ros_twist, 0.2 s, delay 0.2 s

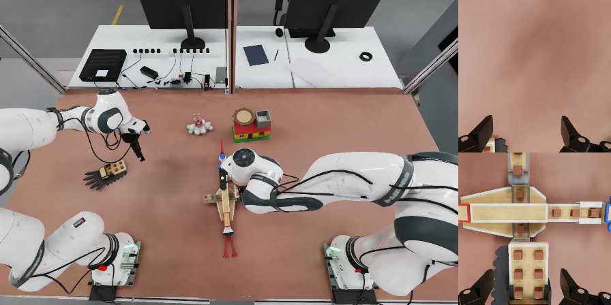R 267 -45 129, 0 -1 -100, 100 9 0, 83. L 430 461 138, -33 -6 -94, -80 -52 31, 83. Camera 1 -1 1046, 44 1 -90, 1 -100 -1

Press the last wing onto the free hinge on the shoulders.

right_twist: {linear: {x: 0.000, y: 0.000, z: 0.000}, angular: {x: 0.00, y: 0.00, z: 0.00}}
right_gripper: {position: 0.084}
left_twist: {linear: {x: -0.011, y: 0.236, z: -0.121}, angular: {x: 0.41, y: -0.28, z: -0.05}}
left_gripper: {position: 0.084}
